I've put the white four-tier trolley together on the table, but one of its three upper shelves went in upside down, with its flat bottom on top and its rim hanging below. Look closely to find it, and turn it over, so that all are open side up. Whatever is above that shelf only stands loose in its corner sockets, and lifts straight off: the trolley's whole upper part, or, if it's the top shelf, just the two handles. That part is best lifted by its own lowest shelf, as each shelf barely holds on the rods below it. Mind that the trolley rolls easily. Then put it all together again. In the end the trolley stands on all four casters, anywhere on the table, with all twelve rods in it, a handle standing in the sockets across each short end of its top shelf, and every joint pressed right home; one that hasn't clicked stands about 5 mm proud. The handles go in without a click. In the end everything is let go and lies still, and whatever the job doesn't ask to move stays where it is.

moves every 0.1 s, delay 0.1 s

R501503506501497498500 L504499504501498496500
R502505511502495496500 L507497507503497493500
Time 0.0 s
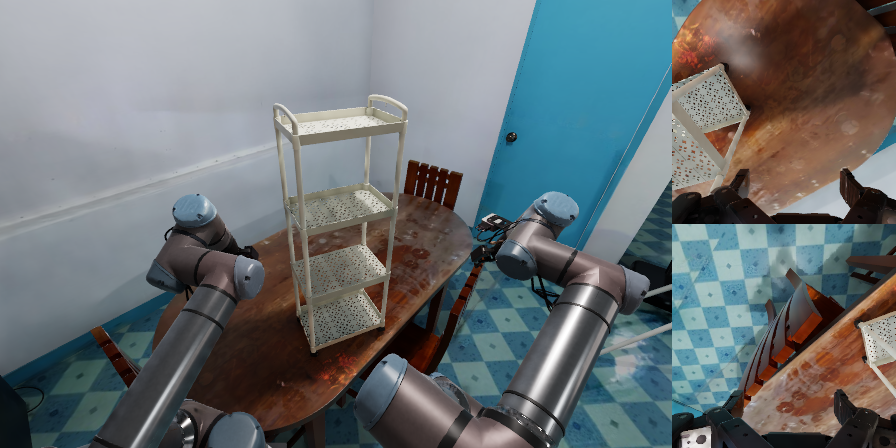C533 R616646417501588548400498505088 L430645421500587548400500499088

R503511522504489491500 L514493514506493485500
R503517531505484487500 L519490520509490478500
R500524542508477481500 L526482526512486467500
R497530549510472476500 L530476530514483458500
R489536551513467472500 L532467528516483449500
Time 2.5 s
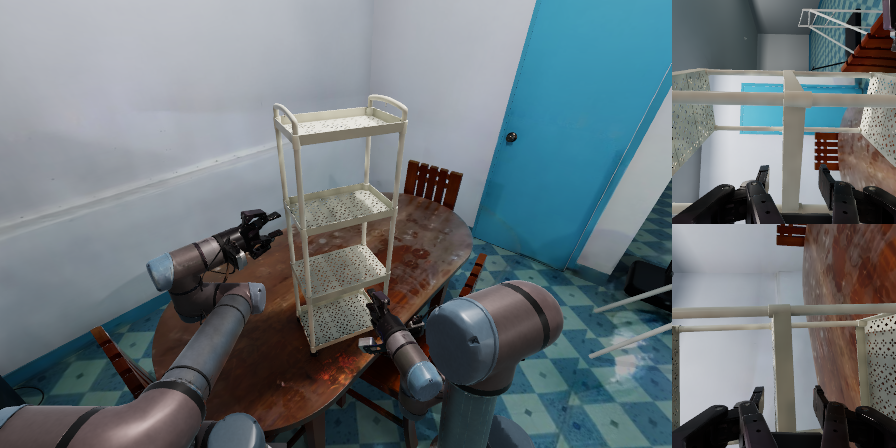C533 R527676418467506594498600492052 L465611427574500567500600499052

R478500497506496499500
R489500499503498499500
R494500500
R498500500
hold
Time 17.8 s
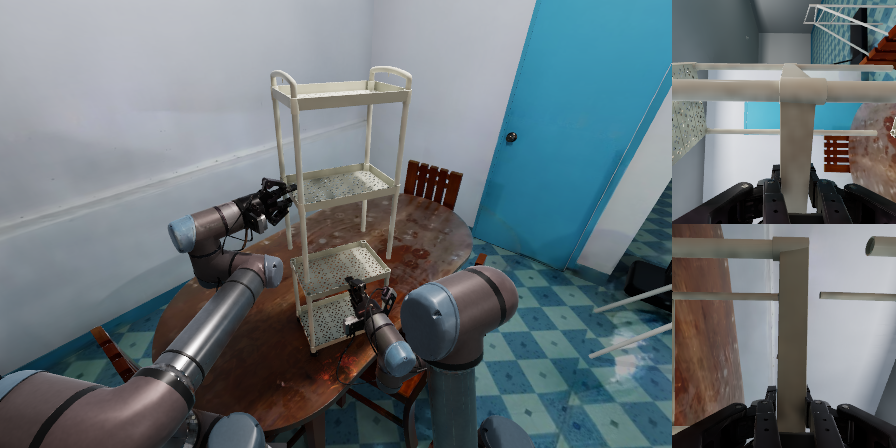C533 R513673433463501593500400501027 L477593438574500567500600500027

R500505501
R500503501
R500503501
R500503500
R500503500
R500503500
R500502501
R500502501
R500502501
R500502501
R500502501
R500502501
R500502501
R500502501
R500502501
R500502501
R500502501
R500502501
R500502501
R500502501
R500502501
R500502501
R500502500
R501502500499500499525
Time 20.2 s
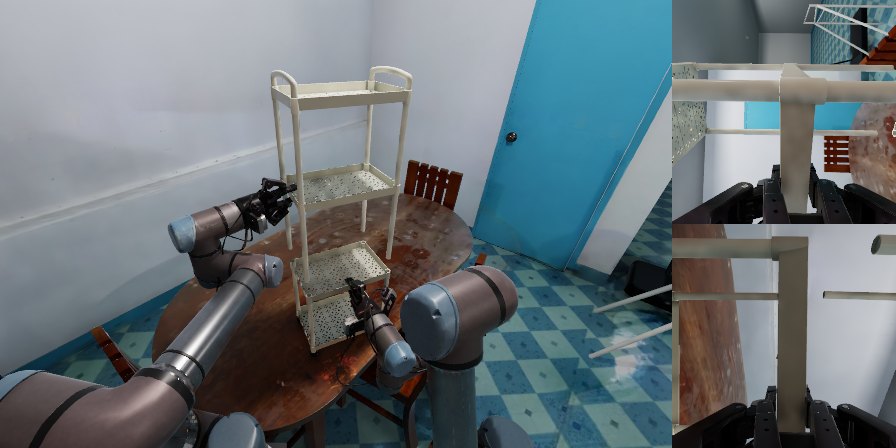C533 R513674433463502593500400502027 L477593438574500567500600500027

R501502499499500499525
R504502492499500499525 L500502501
R506502486499500500525 L500504501
R511499475500500500517 L500511501501501499490
R514497466 L500517501
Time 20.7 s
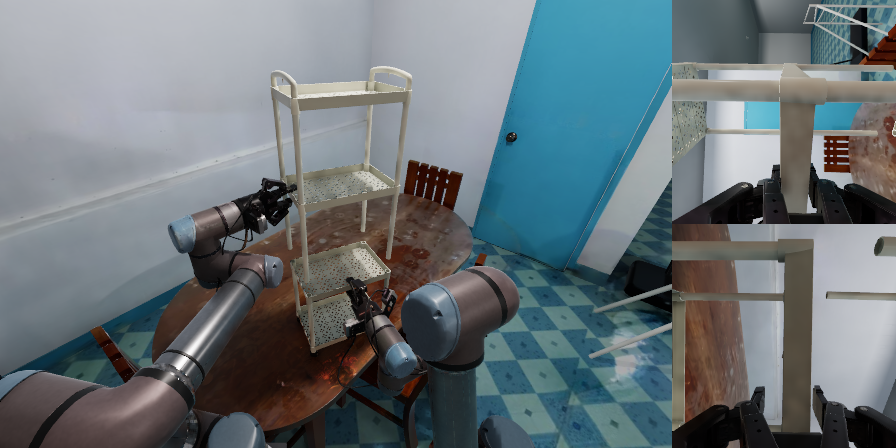C533 R514675431463503593499400503051 L477593438574500567500600500027

R516497461 L500525501
R517497458 L500530501
R515497464 L500531501
R512497471 L500530501
R508497481 L500524500
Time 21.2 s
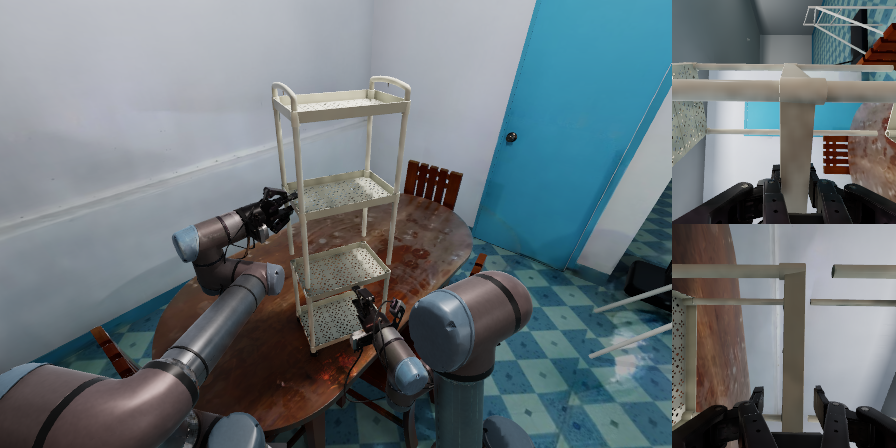C533 R518675421463503593499400503052 L477600439575499566501600501027

R505498489 L499518500
R503498494 L499511500
R501498497 L499506500
R501498499 L499503500
R500498499 L500502500
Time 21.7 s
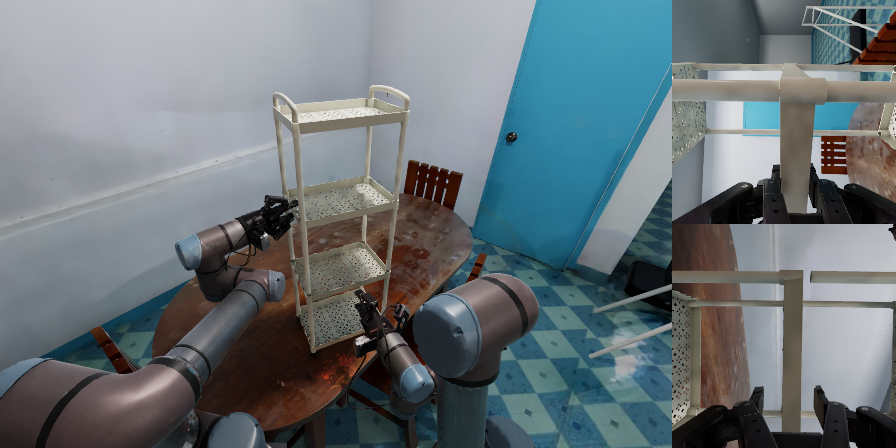C533 R519675417463503593499400503052 L477605439575499566501600501027

hold
hold
hold
hold
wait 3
R501491501500501500460
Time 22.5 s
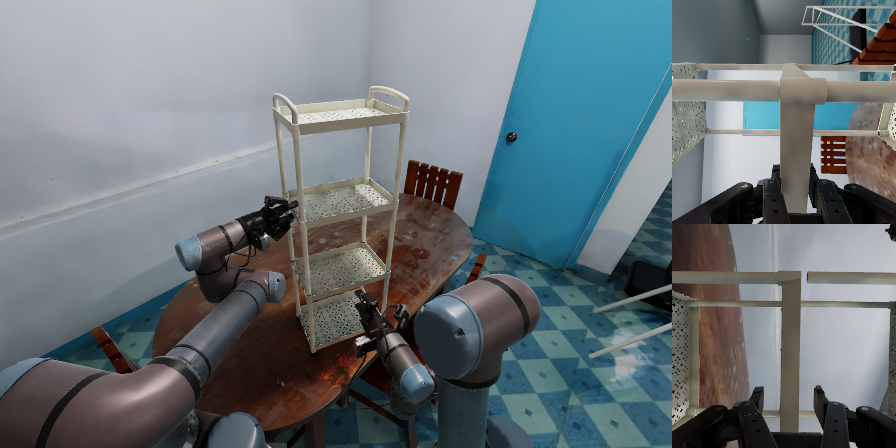C533 R519674417463503593499400503052 L477606439575499566501600501027

R501481501500502500460 L500500500
R503458501499505500460 L500501501
R504437501499507500490 L500502501
R505417500498510500463 L501504501
R506403500498511500479 L501506501
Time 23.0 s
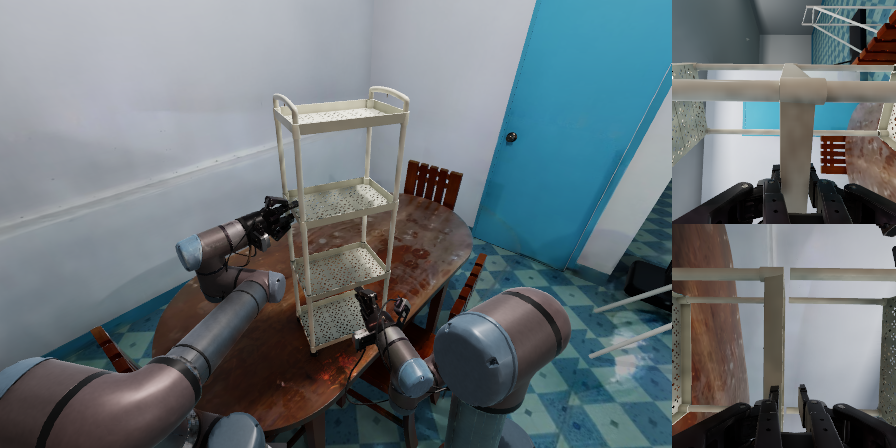C533 R520666417466503594499400503017 L477606439575499566501600501027

R507394499498513500488 L501508500
R508389498498513500488 L500509500
R508387498498513500500 L500507500
R508386497498513500500 L500505500
R508385497498514500500 L500503500
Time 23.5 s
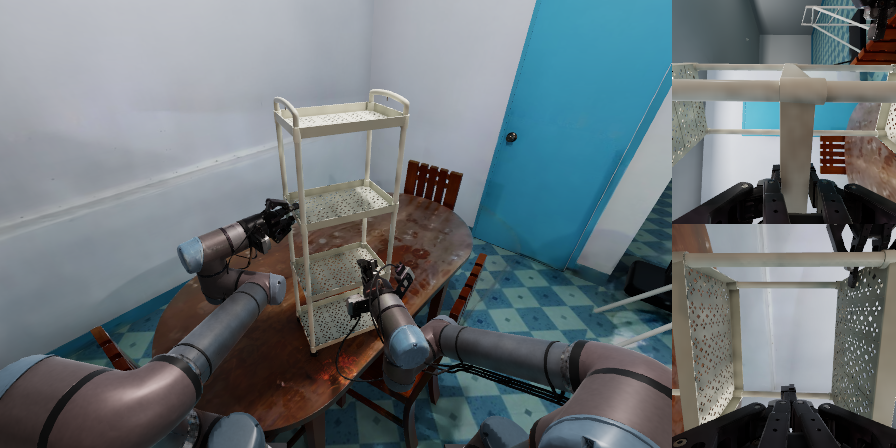C533 R521636418478506597499400506000 L478608439575499566501600501027

R509385497498514500500
R509385498498514500500
R509385498498514500500
R508385498498513500500
R508386498498513500500
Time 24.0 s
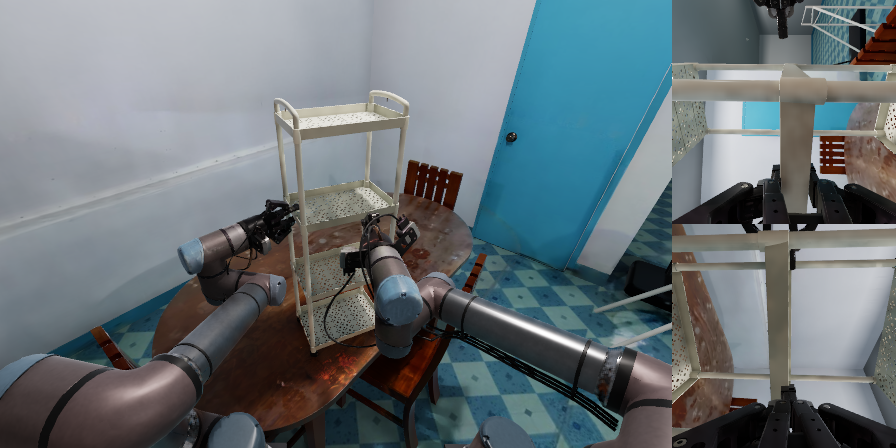C533 R523602418492508599500400508000 L478609439575499566501600501027

R508387499497513500500
R507388499497514500500
R507388499497514500500
R507388499498514500500
R507388500498514500500
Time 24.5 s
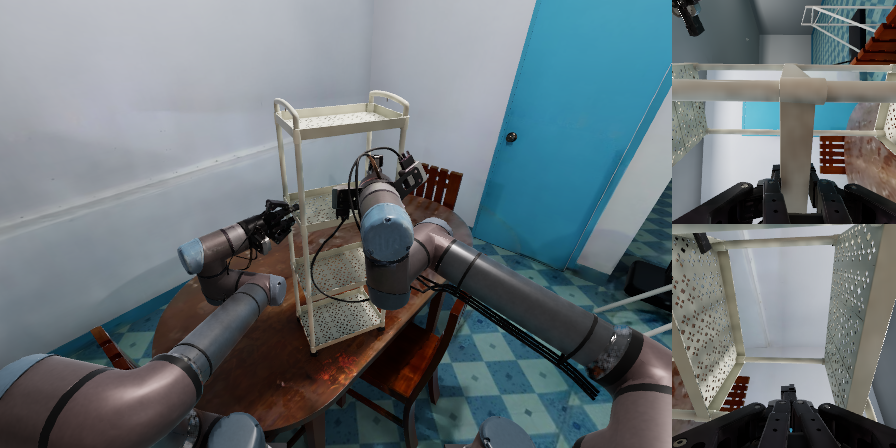C533 R526567417506510599502401510000 L478609439575499566501600501027

R507388500498513499500
R508397507498512499500
R509406515498511499500
R512429534498509500500
R515449552499507500500
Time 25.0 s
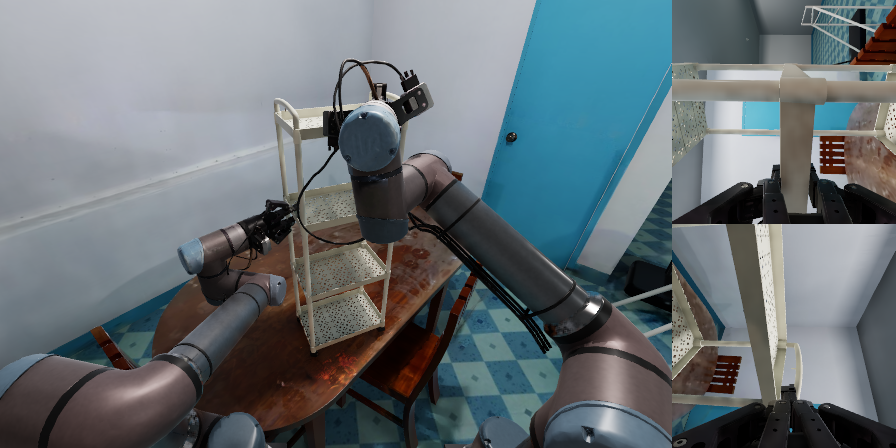C533 R528535419519512597503401512000 L478609439575499566501600501027

R519470570499504500500
R520484583
R521494589
R522500591
R520504584
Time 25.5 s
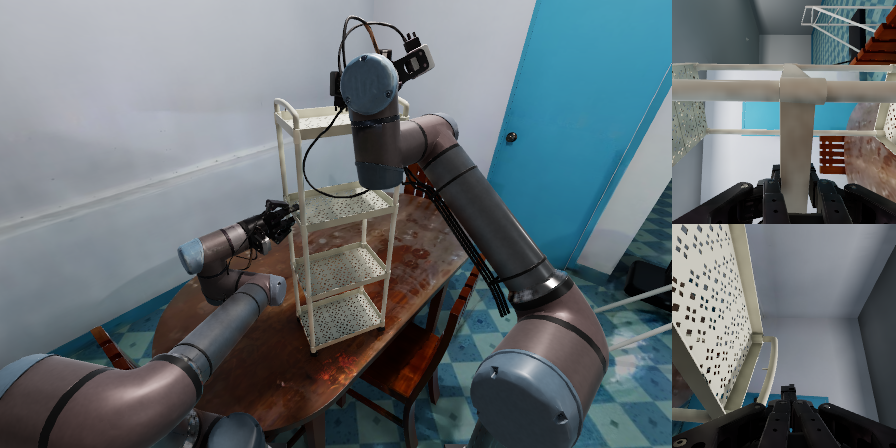C533 R534525438524513596504401513000 L478609439575499566501600501027

R519508577
R515509562
R511509548
R507507532
R504505520
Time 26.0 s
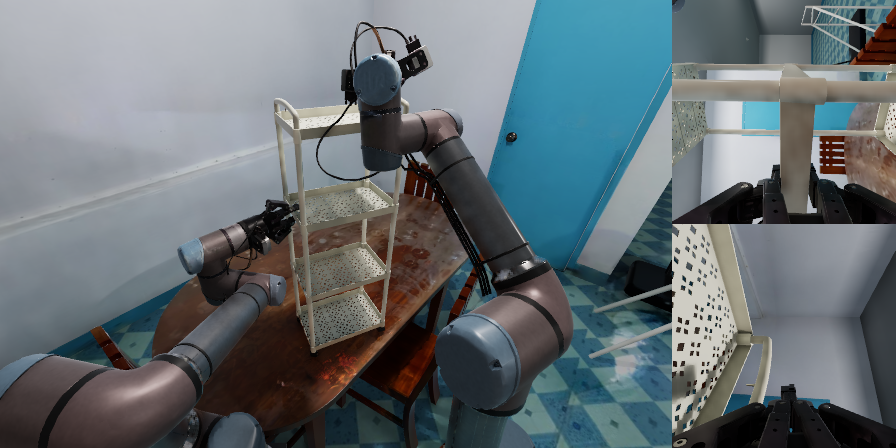C533 R539526459524513596504401513000 L478609439575499566501600501027

R502503512
R501502507
R500501504
hold
hold
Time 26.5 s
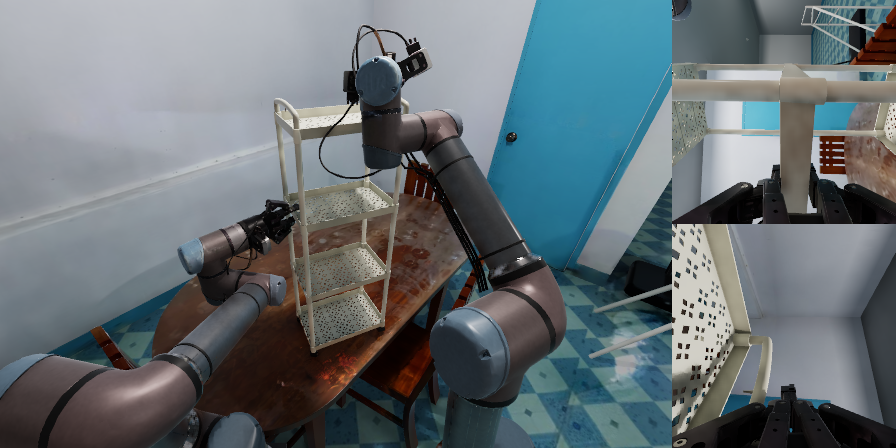C533 R540527463524513596504401513000 L478609439575499566501600501027

hold
R499500498
R499500498
R500500498
hold
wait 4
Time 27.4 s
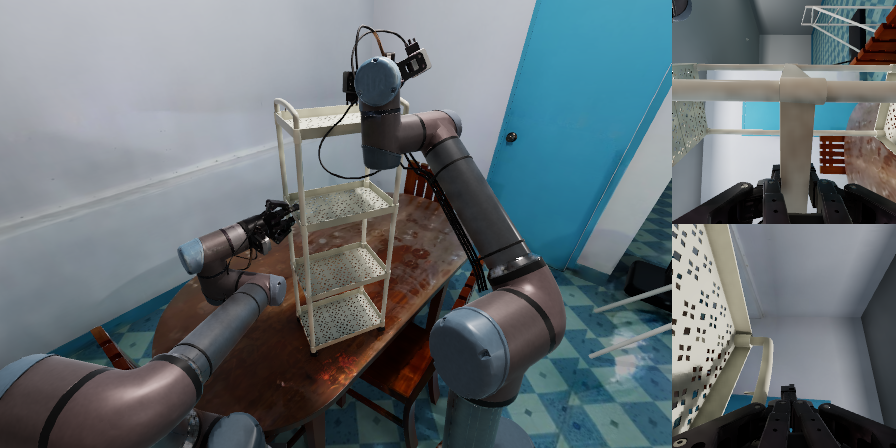C533 R540528463524514596503401513000 L478609439575499566501600501027

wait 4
R499501501
R499503501
R499506501 L500501500
R499509501
R499511500 L499504500
R499512500 L499507500
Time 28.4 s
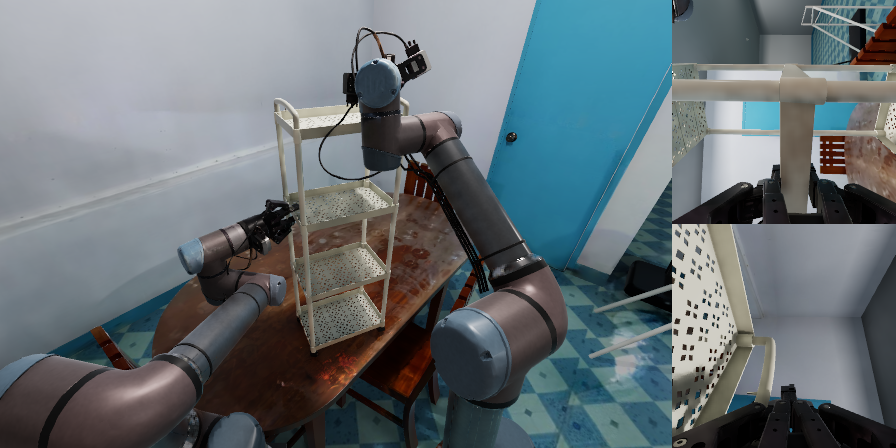C533 R540529463524514596503401513000 L478609439575499566501600501027

R499514500 L499510500
R498514500 L499513500
R498513500 L499513500500500499490
R498511500 L499512500
R499509500 L499510500
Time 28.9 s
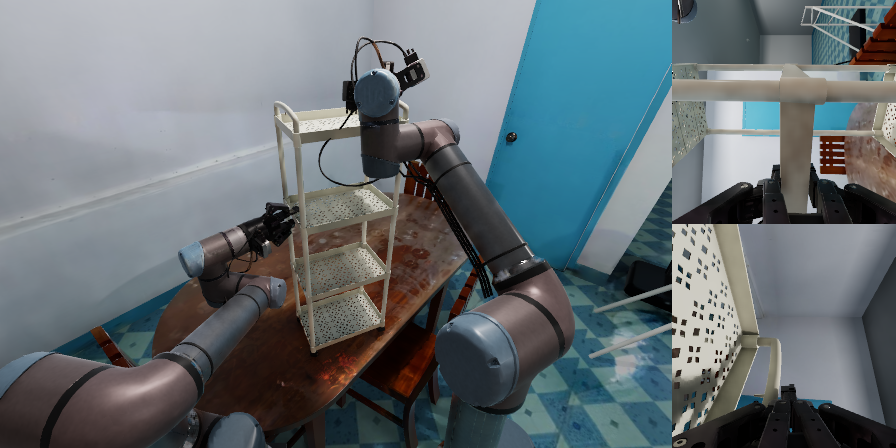C533 R539532463524513596504401513000 L478611438575498566501600502027

R498508501 L499509501
R498507502 L500507501
R499505501 L500506501
R499504502 L500505501
R498504502 L500505502
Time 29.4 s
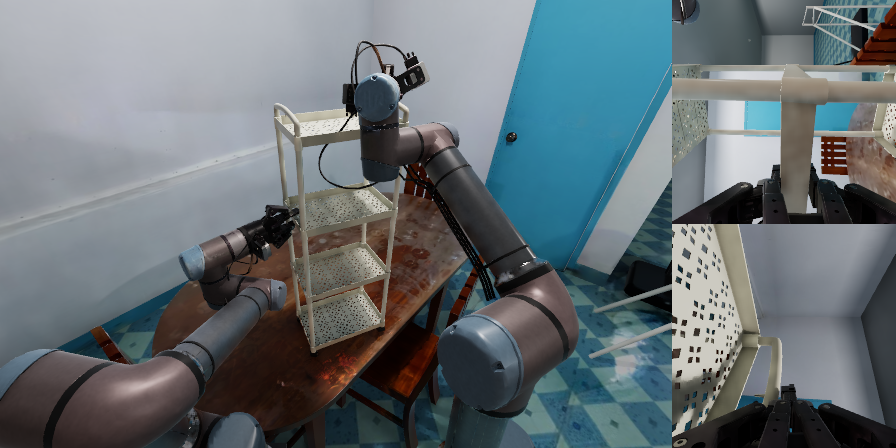C533 R539534463524513596504401512000 L477612438575497566502600503028

R498504502 L500505502
R499503501 L500504501
R499503502 L500504501
R499503502 L500504501
R499503501 L500504501
R499503501 L500504502
R499503501 L500504502
R499502501 L500504502
R498502502 L500504502
R498503502 L500504501
R498503502 L500504501
R498500501 L500503501
R498498501 L500503502
R498493498 L499502501499500501525
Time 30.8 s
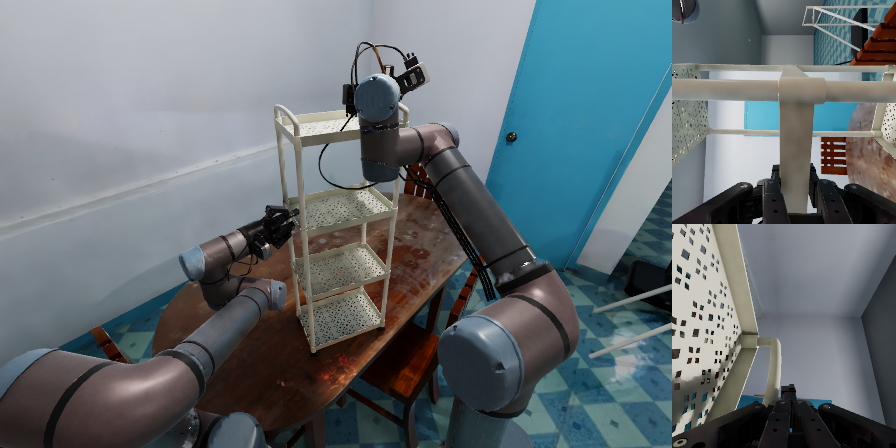C533 R539534463524513596504401512000 L477612438575497566502600503028

R497488495 L499502501499500501525
R495483485 L494501496499500501525
R493480476 L488500491499500500525
R490481462 L478500482499500500524
R487482451 L470500474500500500509
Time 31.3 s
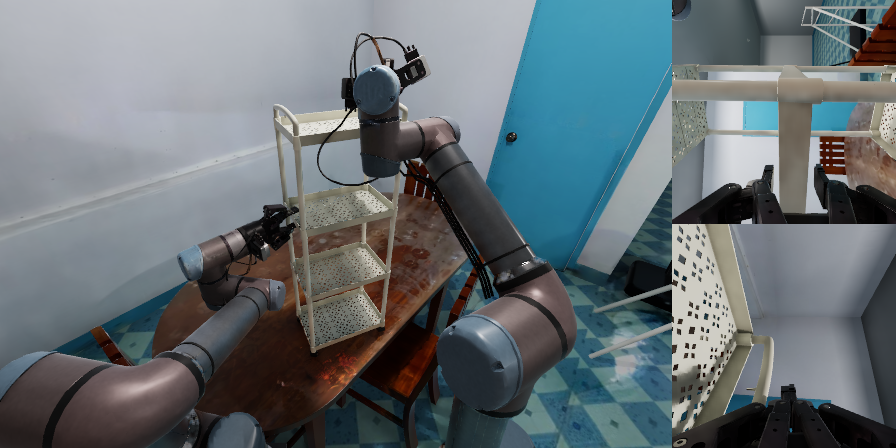C533 R538530460524513596504401513000 L476612437575498566501600502048

R485484440 L464501468500500500535
R485484432 L461502465500500500535
R485487435501501500540 L464502468500500500535
R486490439501501500540 L469502472499500500535
R489492451500500500540 L478502480499500500527
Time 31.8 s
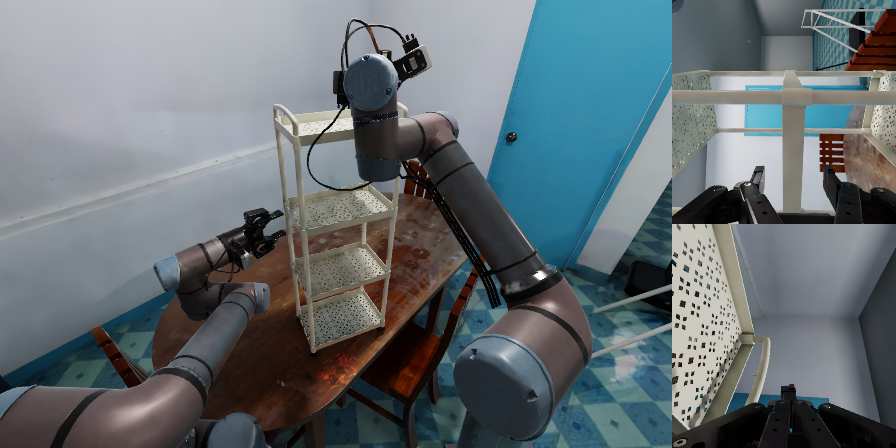C533 R534525443524513596504401513000 L466612429575497566501600503068

R492494461500500500540 L485502487499500500511
R495496474500500500540 L492502493
R497498484500500500540 L495502497
R498499491500500500540 L498502499
R499499495500500500540 L499502500
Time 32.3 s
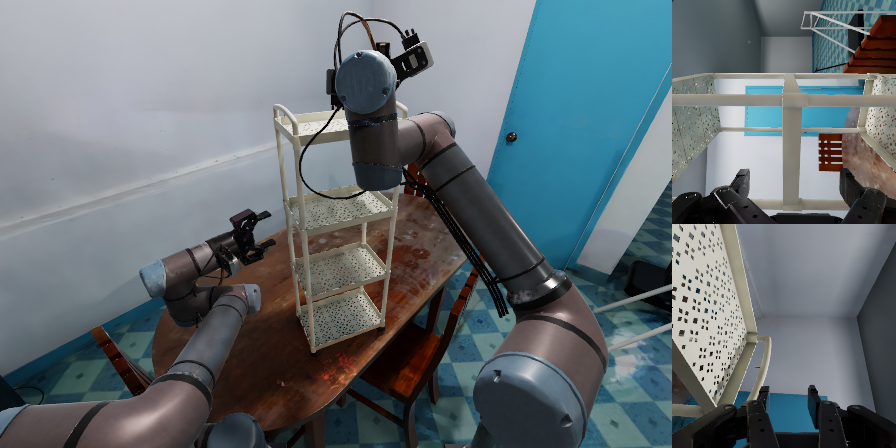C533 R531524432524513596504401513048 L462612424575498566501600502087

R499500498500500500533
R500500499500500500518
R500500499500500500508
R500500500500500500507
hold
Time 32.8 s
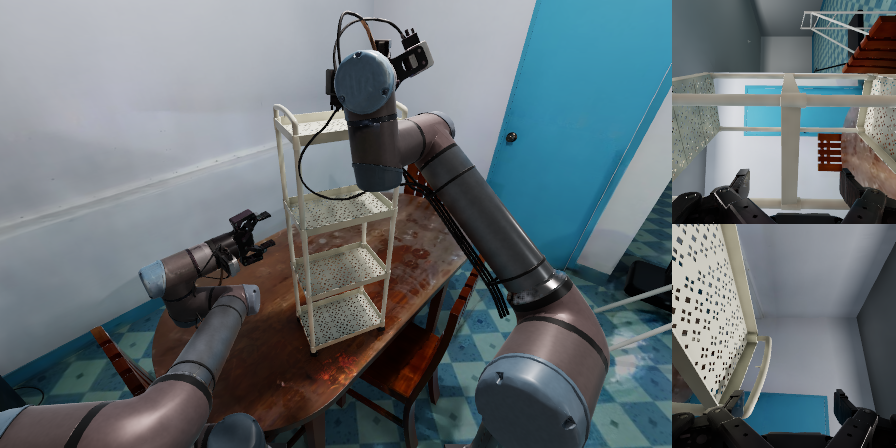C533 R531523431524513596504401513087 L461613424575498566501600502087

hold
hold
hold
hold
hold
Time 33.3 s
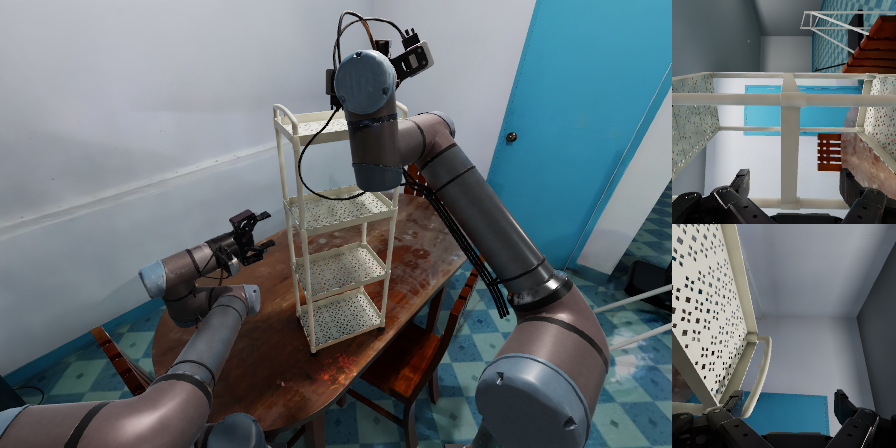C533 R531523431524513596504401513088 L461613425575498566501600502087

hold
hold
hold
hold
hold
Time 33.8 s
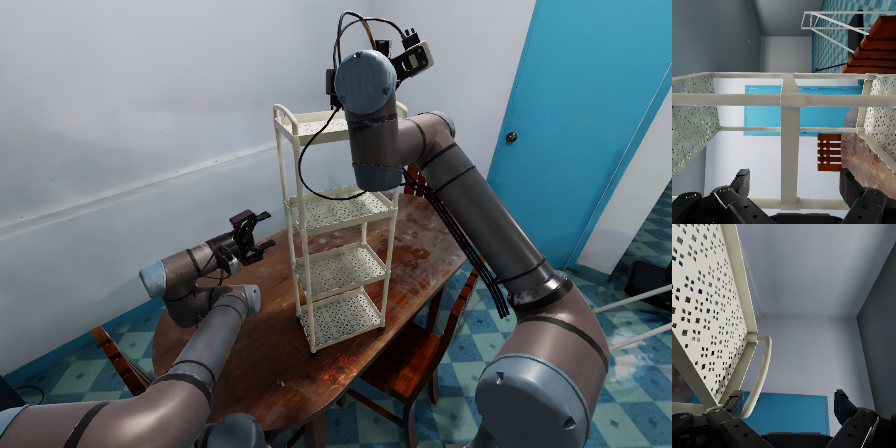C533 R531523431524513596504401513088 L462613425575498566501600502087

hold
hold
hold
hold
hold
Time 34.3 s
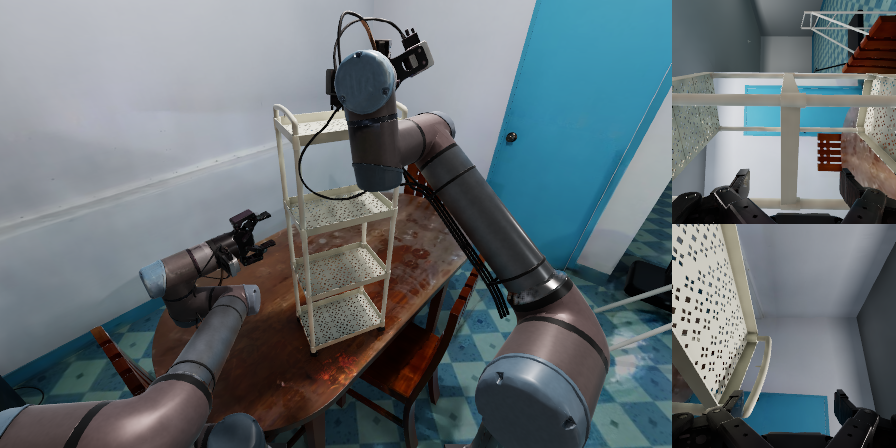C533 R531523431524513596504401513088 L462613425575498566501600502087

done
